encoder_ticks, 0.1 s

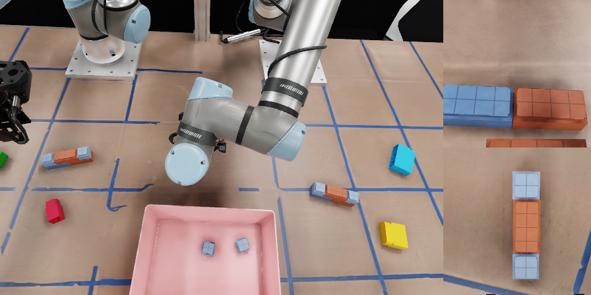R joints 68 -91 116 -115 -90 234, 468 -420 181, 0 0 -100, 97 24 0, 50. L joints -112 -129 -79 -99 82 163, 425 14 62, -62 9 -78, 6 100 7, 63. Camera 812 19 714, -49 6 -87, 2 100 6
2821,1010,3367,735,1025,4711,50,771,577,1148,922,2977,3902,63

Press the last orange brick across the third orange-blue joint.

2821,1010,3367,735,1025,4711,50,773,536,1196,844,2937,3949,23
